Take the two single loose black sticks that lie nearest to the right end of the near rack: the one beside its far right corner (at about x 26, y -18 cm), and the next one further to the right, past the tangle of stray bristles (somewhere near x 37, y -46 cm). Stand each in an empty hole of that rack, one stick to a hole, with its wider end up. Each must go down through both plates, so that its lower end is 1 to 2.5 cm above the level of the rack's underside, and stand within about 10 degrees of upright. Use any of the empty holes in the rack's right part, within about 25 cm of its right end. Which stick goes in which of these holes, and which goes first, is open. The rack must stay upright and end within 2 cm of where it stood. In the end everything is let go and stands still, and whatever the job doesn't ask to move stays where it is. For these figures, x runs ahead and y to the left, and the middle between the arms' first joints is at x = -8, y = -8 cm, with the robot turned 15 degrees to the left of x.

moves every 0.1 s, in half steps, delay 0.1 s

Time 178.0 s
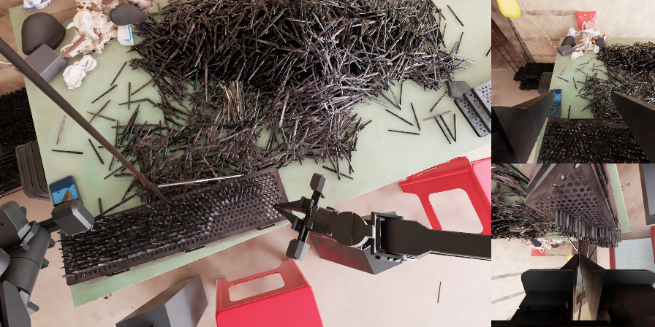C575 R516662266417547532465502406001 L402634266472560575593498536086

hold
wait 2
R500504500499500502500
R502508501
R502508501501500504500
R502508501
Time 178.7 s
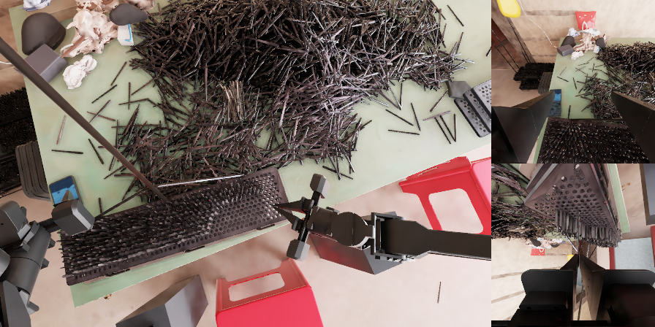C575 R516663266417546532465502406001 L402634266472560575593498536086

R500510500501500504500
R501510498
R500508500
R500508500499500502500
R502508501
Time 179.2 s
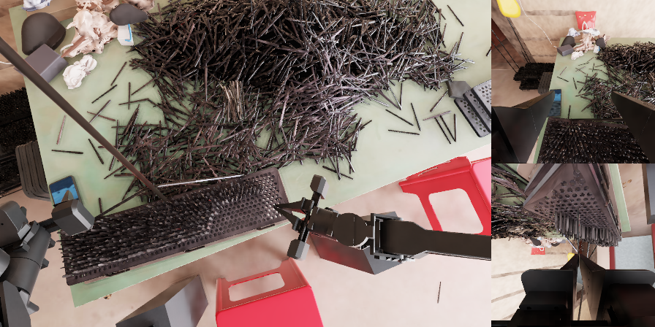C575 R516665266416543532465501406001 L402634266472560575593498536086

R502510501
R500510500499500502500
R501510498
R501506498499498502500
hold
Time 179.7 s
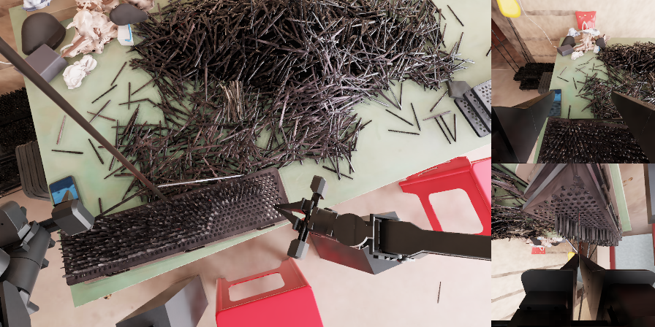C575 R516667266415542532465500406001 L402634266472560575593498536086

hold
hold
hold
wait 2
R502504501
R502506499
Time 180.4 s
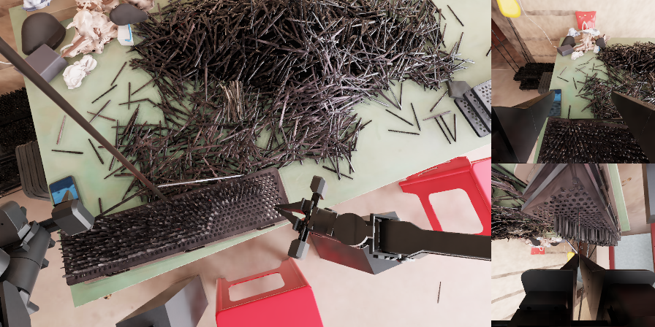C575 R516667266415541531465500406001 L402634266472560575593498536086

R502508499
R502506499
R500506500
R498506501
R496504501
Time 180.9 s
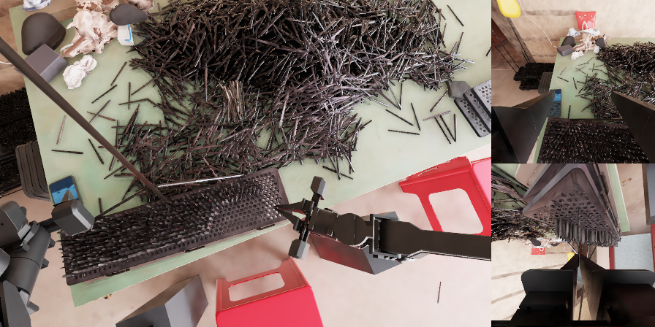C575 R517669266415541532465500406001 L402634266472560575593498536086

R496502501
hold
R499504502
R499504502
R500508500
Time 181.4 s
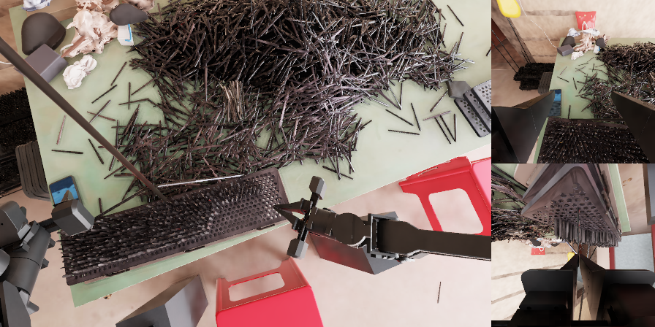C575 R516669266415541532465500406001 L402634266472560575593498536086

R500506500
hold
hold
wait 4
R500512500
R501522498
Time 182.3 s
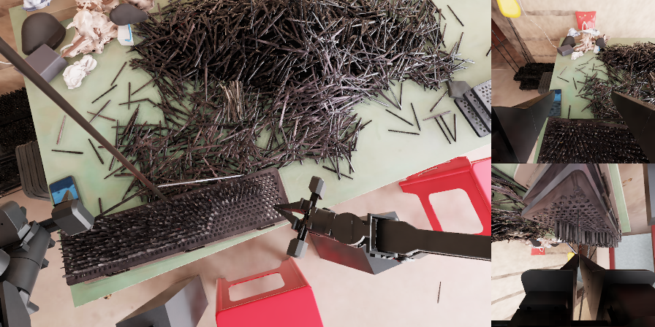C575 R516670266415541532465500406001 L402634266472560575593498536086

R500526500
R500522500
R498520499
R500520500
R500516500
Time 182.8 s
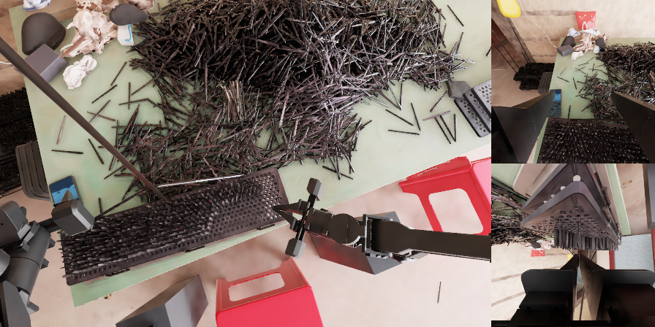C575 R516676266415541532465500406001 L402634266472560575593498536086

R500516500
R500512500
R501512498
R501512498
R500512500
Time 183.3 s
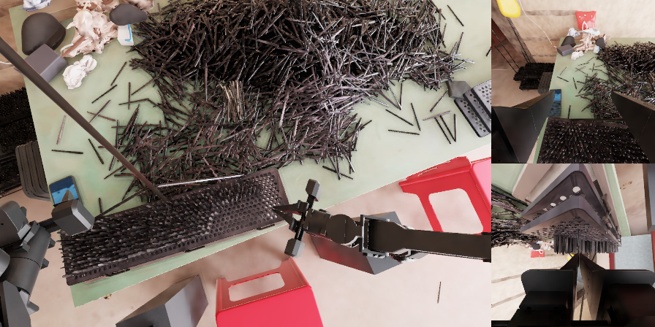C575 R516679266415541531465500406001 L402634266472560575593498536086

R500510500
R500510500
R500510500
R501510498
R500510500
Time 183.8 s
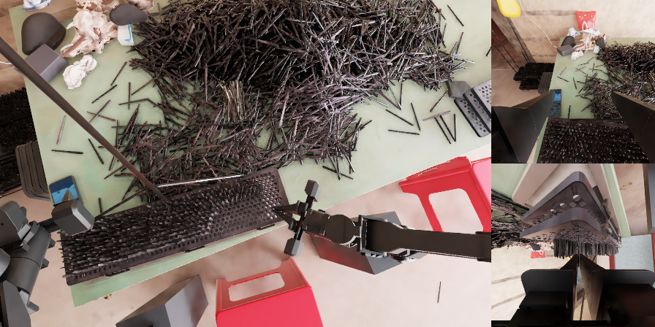C575 R516681266415541532465500406001 L402634266472560575593498536086

R500512500
R501510498
R500510500
R500510500
R500506500
